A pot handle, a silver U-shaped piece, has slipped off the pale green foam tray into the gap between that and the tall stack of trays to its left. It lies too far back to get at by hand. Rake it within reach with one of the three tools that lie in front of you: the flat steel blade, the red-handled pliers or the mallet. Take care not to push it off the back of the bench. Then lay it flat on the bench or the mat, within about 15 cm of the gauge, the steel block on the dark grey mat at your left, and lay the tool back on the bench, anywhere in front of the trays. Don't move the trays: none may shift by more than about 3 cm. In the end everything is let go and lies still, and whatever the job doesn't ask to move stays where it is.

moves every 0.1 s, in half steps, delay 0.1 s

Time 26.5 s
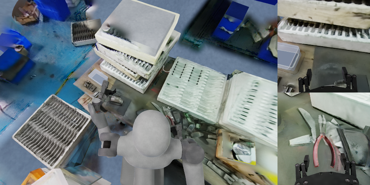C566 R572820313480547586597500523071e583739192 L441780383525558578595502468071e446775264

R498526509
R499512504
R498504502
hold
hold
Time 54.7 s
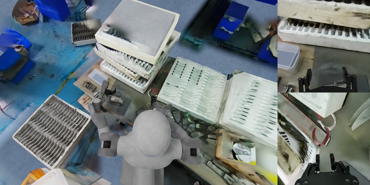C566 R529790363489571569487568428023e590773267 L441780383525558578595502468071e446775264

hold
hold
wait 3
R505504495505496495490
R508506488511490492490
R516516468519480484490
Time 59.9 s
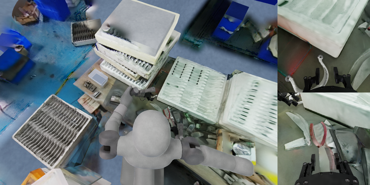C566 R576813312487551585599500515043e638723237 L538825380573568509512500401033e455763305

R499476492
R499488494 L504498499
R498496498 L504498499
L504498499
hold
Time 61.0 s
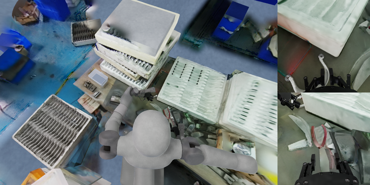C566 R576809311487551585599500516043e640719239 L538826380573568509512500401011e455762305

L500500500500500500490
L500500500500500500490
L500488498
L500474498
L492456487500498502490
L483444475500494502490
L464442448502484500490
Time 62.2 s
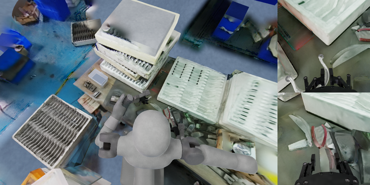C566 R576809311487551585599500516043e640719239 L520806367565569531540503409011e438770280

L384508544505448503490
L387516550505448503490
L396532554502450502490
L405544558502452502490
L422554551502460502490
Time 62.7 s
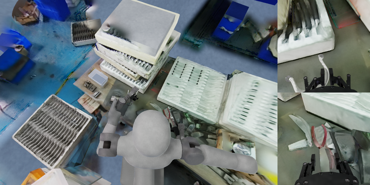C566 R576809311487551585599500516043e640719239 L492810381542568560577509436011e440774267

L441552542502470500490
L468552522500484500490
L487548508498494500490
L496534503
L498520500
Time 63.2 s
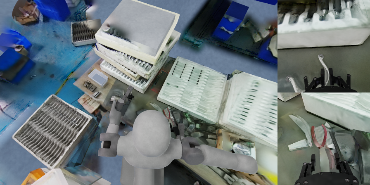C566 R576809311487551585599500516043e640719239 L482822387530568567587509451011e447775266

L498508502
hold
hold
hold
hold
L498498500502500500514
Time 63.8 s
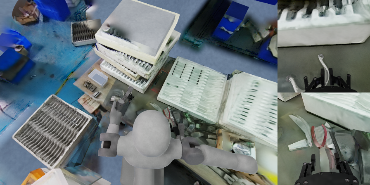C566 R576809311487551585599500516043e640719239 L482824388530568567587509451011e447776266

L498498500502500500512
L498502498500500500510
hold
hold
hold
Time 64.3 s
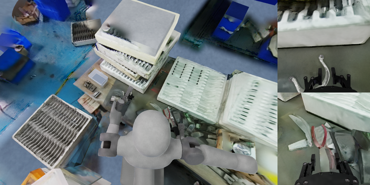C566 R576809311487551585599500516043e640719239 L482824388530568567587510451022e447776266

hold
L500490500
L500480500
L496456489
L490438479
L489438474
L489446474
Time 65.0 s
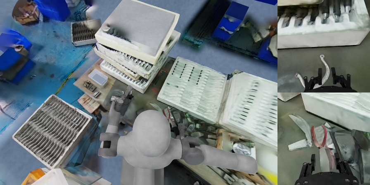C566 R576809311487551585599500516043e640719239 L480815385530568567587510451022e445775264

L492466479
L494478489
L497490494
L500496498
hold
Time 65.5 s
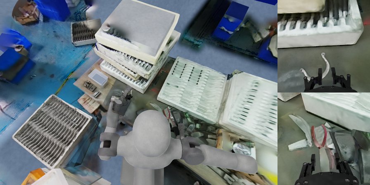C566 R576809311487551585599500516043e640719239 L479808382530567567587510451022e443775261

hold
hold
hold
hold
hold
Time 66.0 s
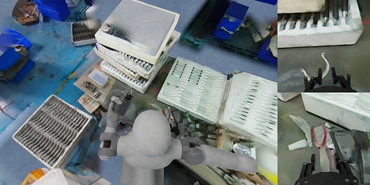C566 R576809311487551585599500516043e640719239 L479808381530568567587510451022e443775261

hold
hold
hold
hold
hold
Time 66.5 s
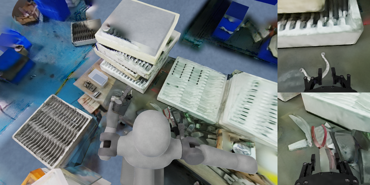C566 R576809311487551585599500516043e640719239 L479808381530568567587510451022e443775261

hold
hold
hold
hold
hold
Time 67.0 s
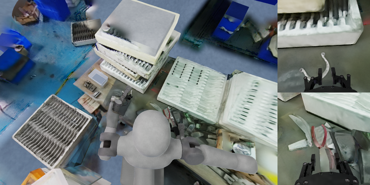C566 R576809311487551585599500516043e640719239 L479808381530568567587510451022e443775261

done
